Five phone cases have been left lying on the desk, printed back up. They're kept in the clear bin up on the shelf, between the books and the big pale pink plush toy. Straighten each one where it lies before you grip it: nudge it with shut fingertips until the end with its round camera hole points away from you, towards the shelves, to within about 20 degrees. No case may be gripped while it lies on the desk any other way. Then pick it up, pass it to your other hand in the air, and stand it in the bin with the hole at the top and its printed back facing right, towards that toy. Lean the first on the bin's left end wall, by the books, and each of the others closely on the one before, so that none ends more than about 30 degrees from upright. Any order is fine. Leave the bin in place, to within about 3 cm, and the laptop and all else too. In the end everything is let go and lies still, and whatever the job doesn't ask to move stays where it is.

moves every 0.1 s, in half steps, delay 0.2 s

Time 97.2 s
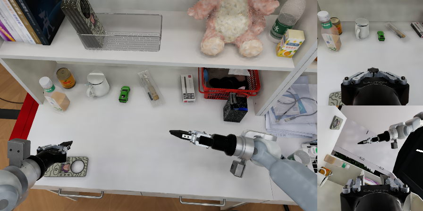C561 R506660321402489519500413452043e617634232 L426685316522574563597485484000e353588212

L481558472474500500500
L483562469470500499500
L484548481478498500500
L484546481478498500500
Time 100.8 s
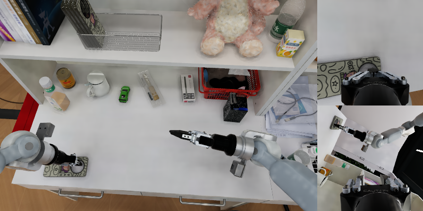C561 R506660321402489519500413452043e617634232 L424728309532594508595468496000e358603242

L506500548501500506500e525486550
L510500559501498512500e539482569
L507496550503500510500
L495498535501500516500
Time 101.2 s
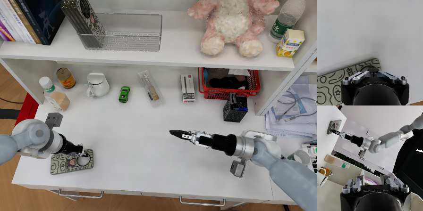C561 R506660321402489519500413452043e617634232 L428728319531595508595470496000e363603252

L489502537502500526500
L502494544505500530500
L497496536503500532500e554472565
L495498533503500530500e558470565
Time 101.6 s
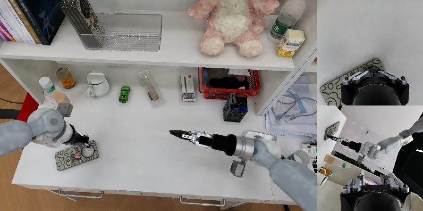C561 R506660321402489519500413452043e617634232 L428728327517598510599484496000e370601263

L487498533505500532500
L481498532503500532500
L483496536503500532500
L470498547504498526500
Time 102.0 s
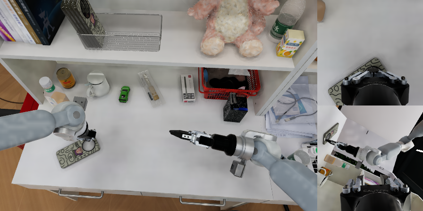C561 R506660321402489519500413452043e617634232 L426728333495599511600506497000e380597274

L460500548504500518500
L438500544505500506500
L433498538506500495500e480484484
L420498522503498494500e472480477
